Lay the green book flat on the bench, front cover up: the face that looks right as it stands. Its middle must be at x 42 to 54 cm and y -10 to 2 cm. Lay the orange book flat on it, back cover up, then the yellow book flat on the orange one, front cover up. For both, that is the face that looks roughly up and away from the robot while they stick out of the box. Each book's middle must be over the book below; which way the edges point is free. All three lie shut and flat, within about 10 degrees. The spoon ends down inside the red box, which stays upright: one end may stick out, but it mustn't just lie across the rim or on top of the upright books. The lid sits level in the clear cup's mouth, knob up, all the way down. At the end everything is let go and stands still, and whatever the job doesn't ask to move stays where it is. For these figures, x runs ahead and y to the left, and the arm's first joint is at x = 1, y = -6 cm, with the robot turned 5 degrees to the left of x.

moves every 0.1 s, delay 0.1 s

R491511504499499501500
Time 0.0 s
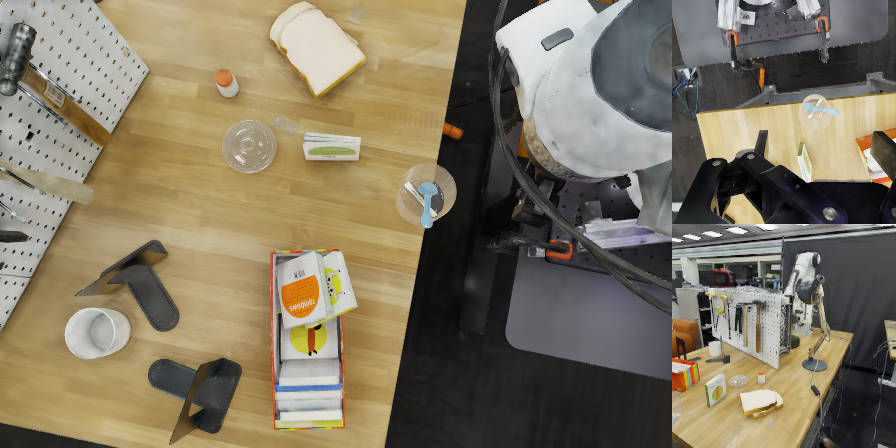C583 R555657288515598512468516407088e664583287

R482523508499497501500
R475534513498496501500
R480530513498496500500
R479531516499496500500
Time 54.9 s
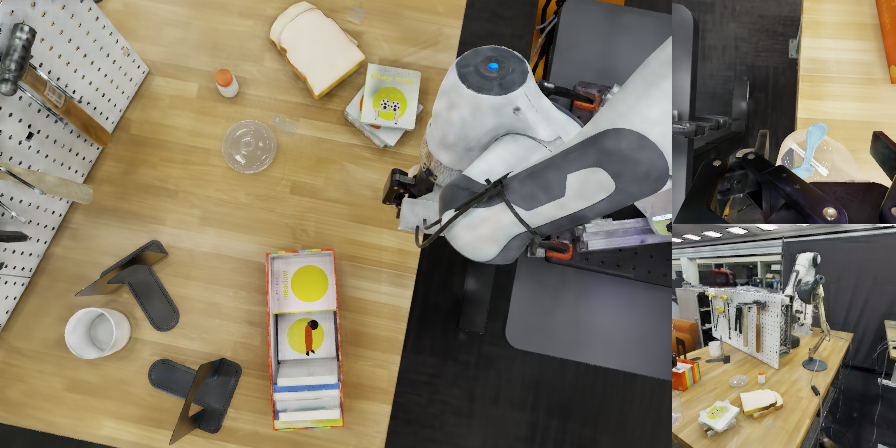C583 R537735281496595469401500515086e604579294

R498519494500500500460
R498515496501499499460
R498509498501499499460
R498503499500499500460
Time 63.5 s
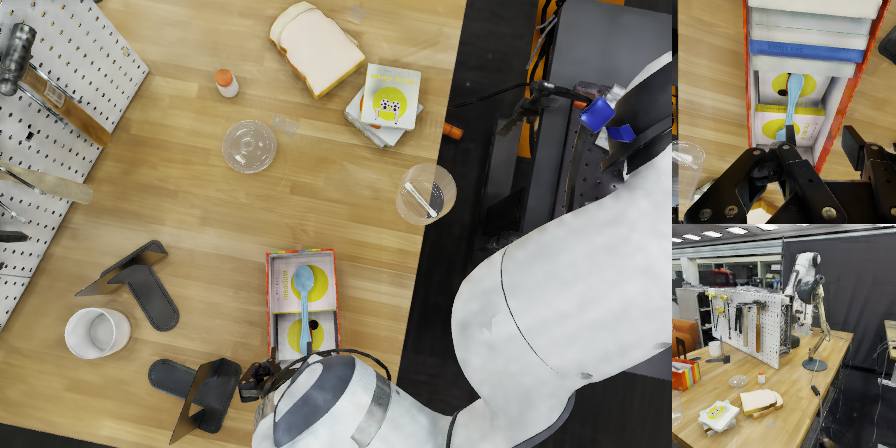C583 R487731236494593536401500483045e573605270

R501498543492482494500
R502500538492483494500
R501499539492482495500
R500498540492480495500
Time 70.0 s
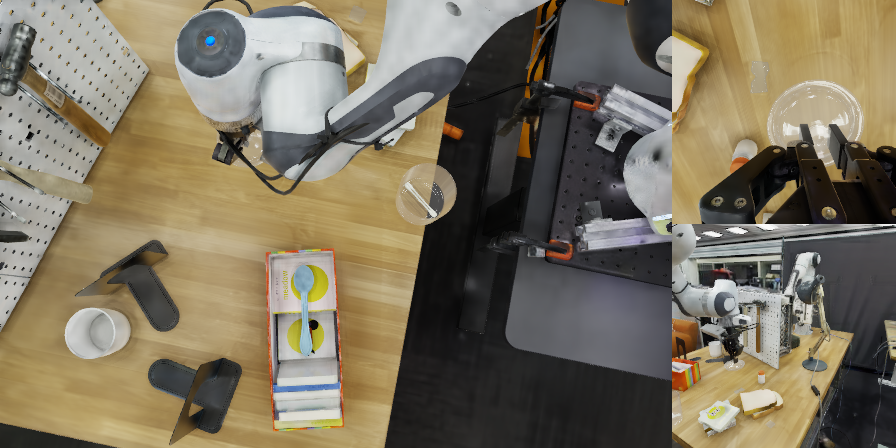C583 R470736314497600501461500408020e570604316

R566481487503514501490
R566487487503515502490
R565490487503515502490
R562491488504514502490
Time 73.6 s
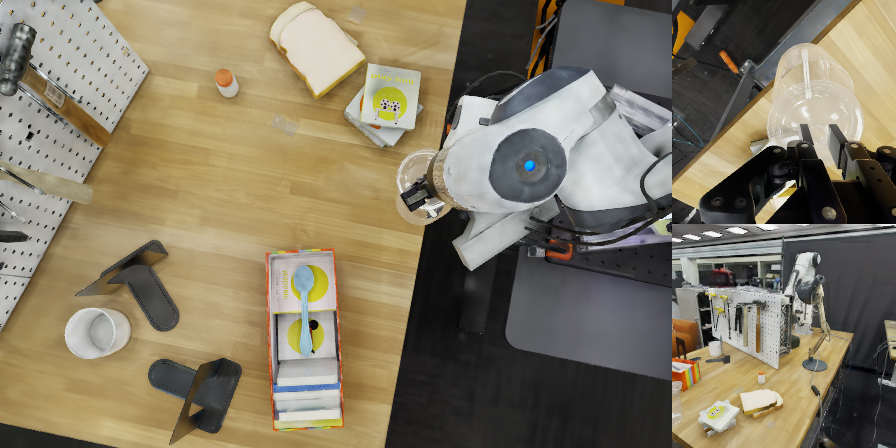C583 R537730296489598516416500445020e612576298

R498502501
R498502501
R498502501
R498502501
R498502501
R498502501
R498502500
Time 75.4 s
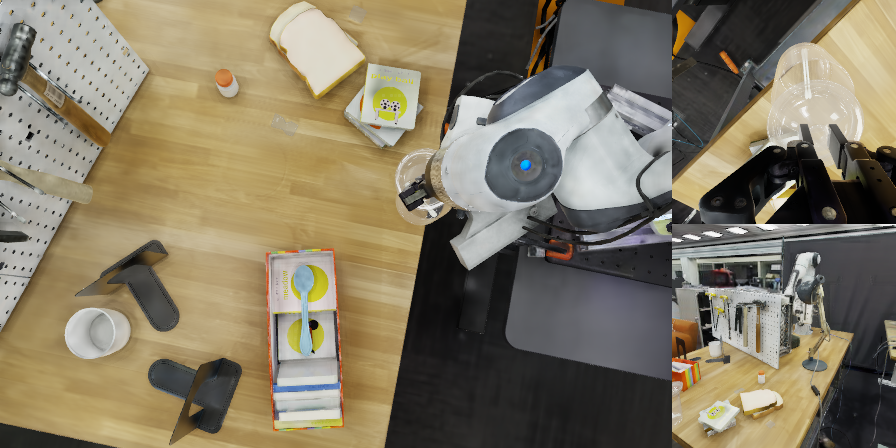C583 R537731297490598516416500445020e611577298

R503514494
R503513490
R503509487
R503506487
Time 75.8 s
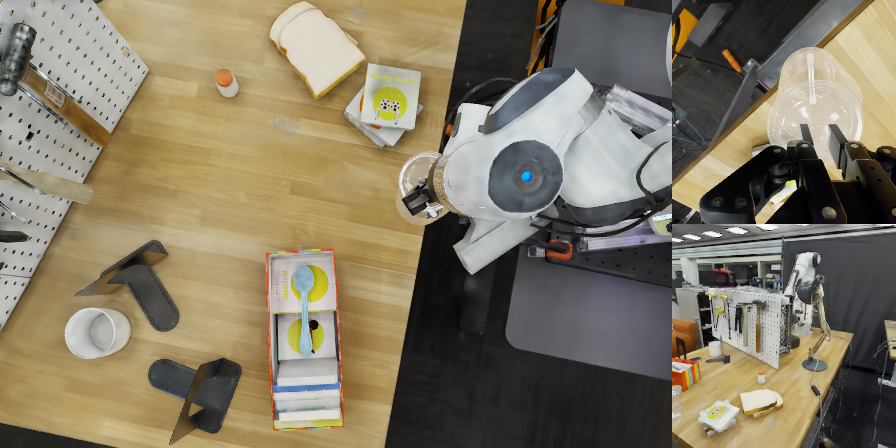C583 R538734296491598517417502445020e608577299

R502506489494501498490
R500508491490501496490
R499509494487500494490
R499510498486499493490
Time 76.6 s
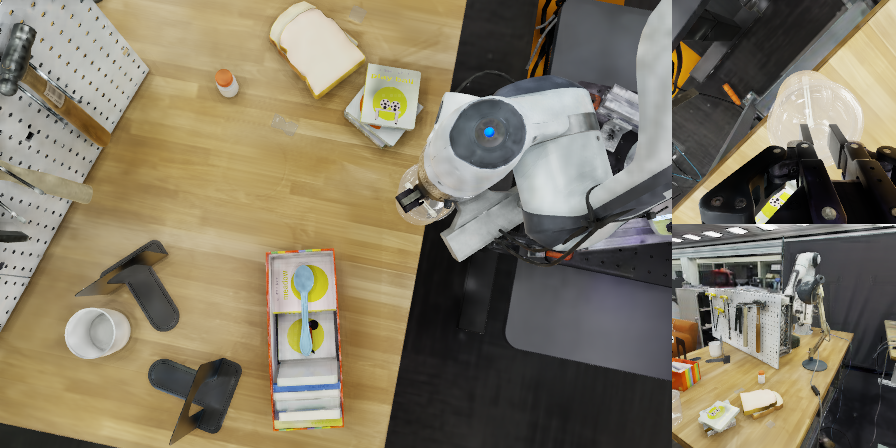C583 R538738294500600502416501446020e603579300

R501502499
R501502499
R501502499
R501501499
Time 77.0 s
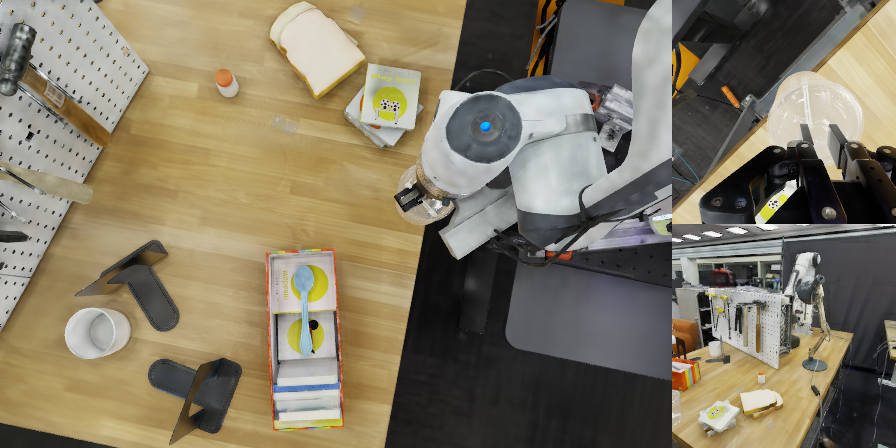C583 R538738294500600501416500446020e602579300

hold
R501501499
R501501499
R501501499
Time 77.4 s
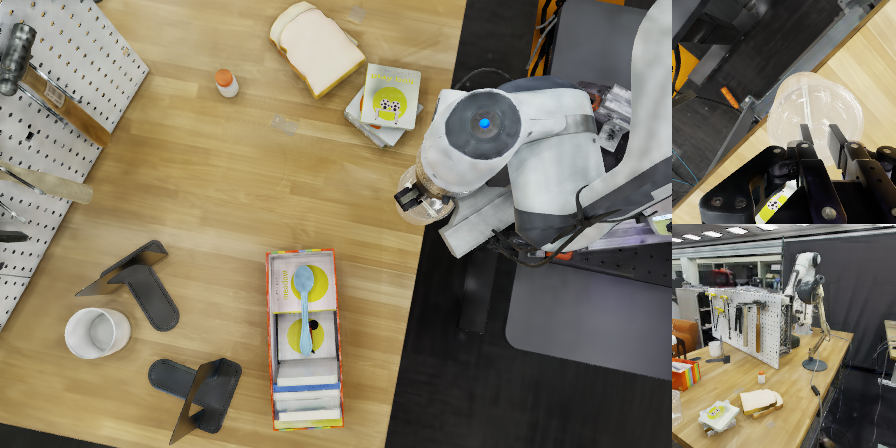C583 R538738294500600500416500446020e602579300

R501501499
R501501499
R501501499500500500525
R501501499500500500525
R501501499500500500525
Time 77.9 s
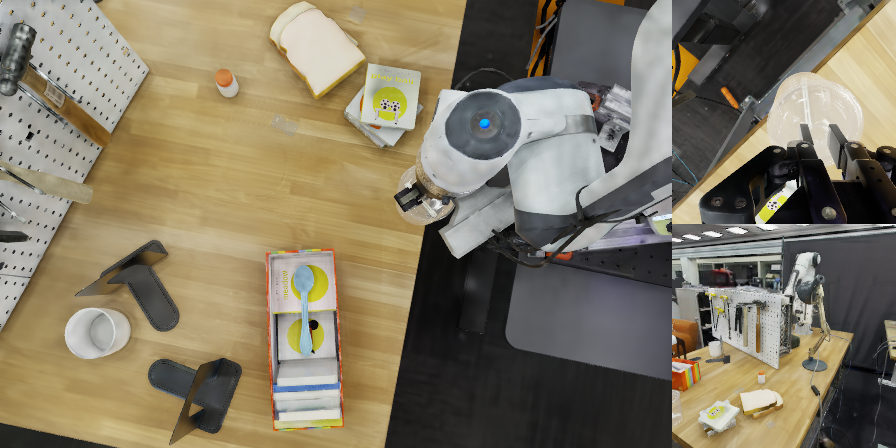C583 R538738294501600500416500445024e602579300

R500500501500500500517
R498497502501500501508
R497496502
R497496502
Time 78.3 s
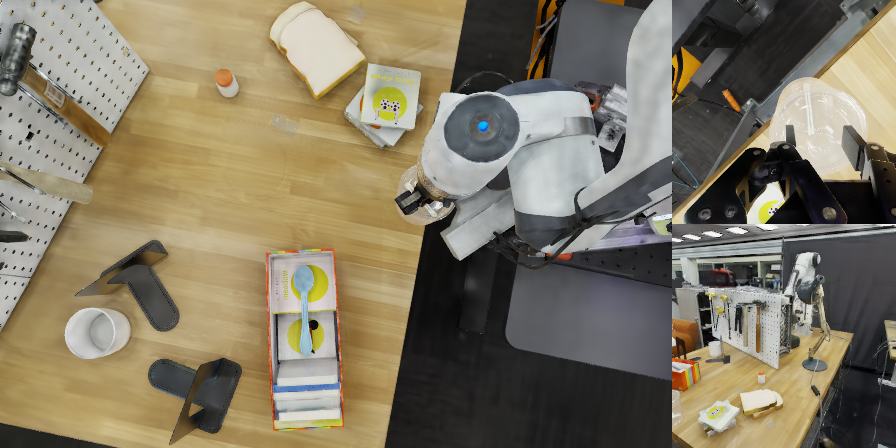C583 R539739293502600499416501445045e601580300

R497496502
R498497502
R499497502
R500498502
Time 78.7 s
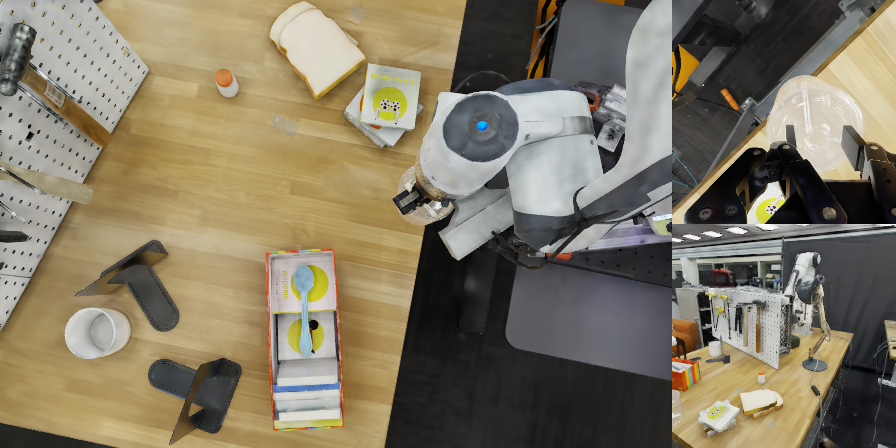C583 R538739293501600499417501445045e601580300

R501498501
R501482500
R501465499
R503451499
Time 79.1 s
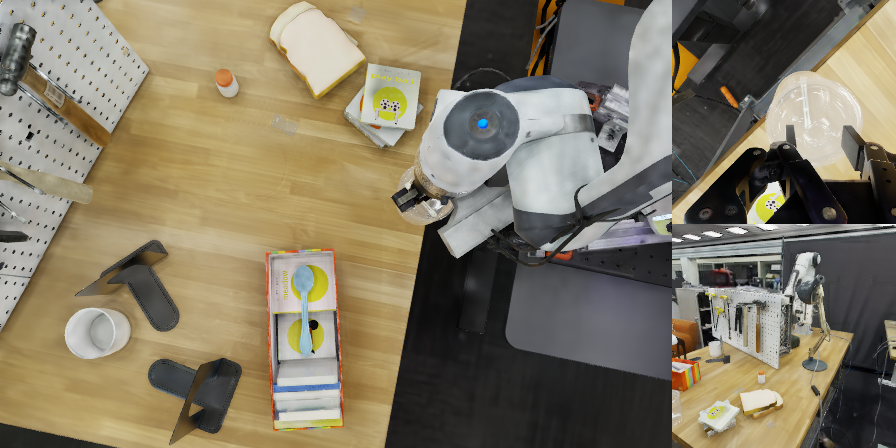C583 R537737294500600500416500446045e604579300

R505441500
R507438501
R508438499
R508456497
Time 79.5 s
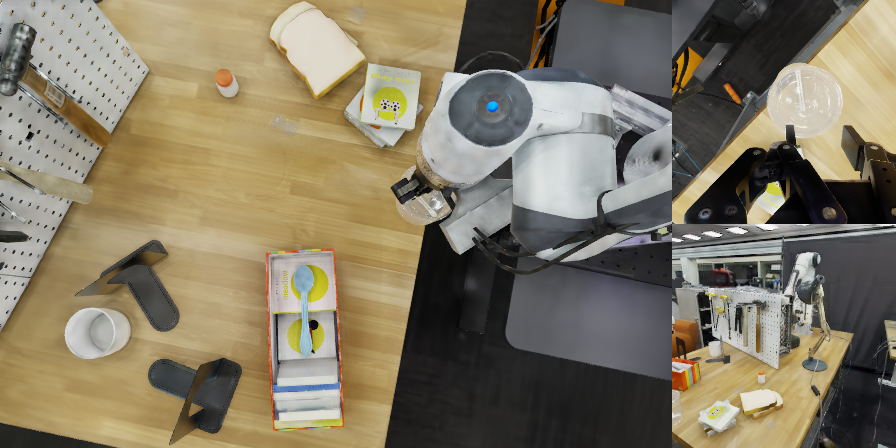C583 R537722294500600501415500447045e619575294

R507474496
R507490496498498499500
R507500496497498498500
R506504498497498498500
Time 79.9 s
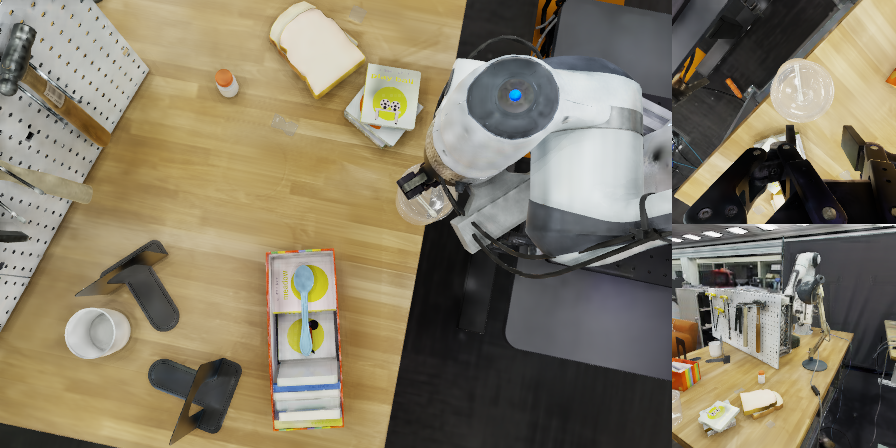C583 R537712294499600502416500446045e631575290

R504503499
R501502499
hold
hold
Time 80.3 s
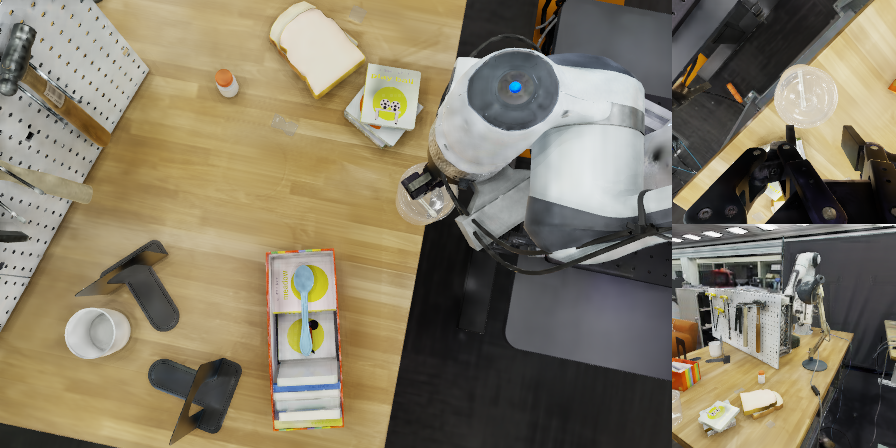C583 R539713294500600500416500445045e632575290

hold
hold
hold
hold
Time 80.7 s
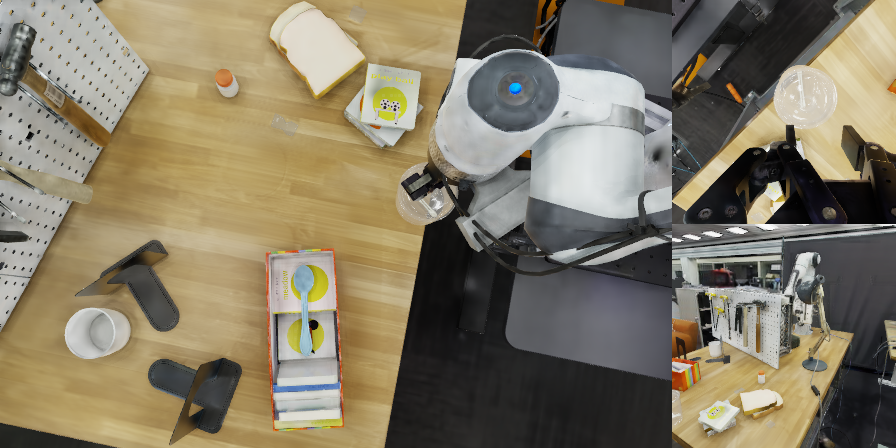C583 R539713294500600500417500445045e632575290

hold
hold
hold
hold
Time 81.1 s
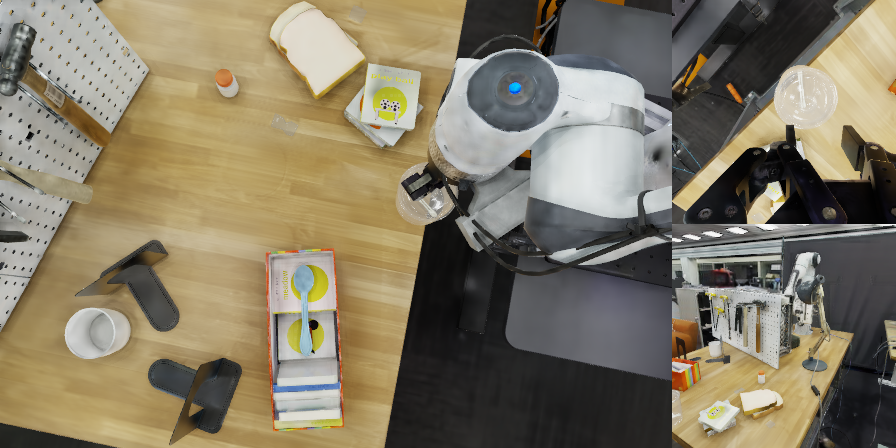C583 R539713294500600500417500445045e631575290

hold
hold
hold
hold
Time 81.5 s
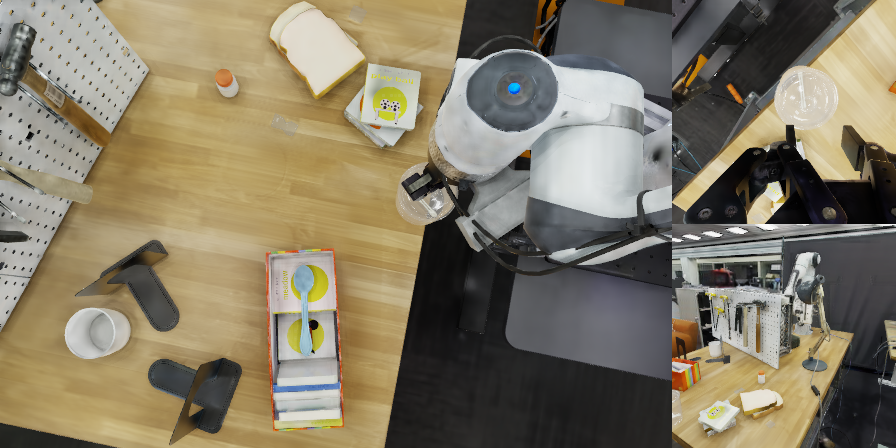C583 R539713294501600500417500445045e631575290

done
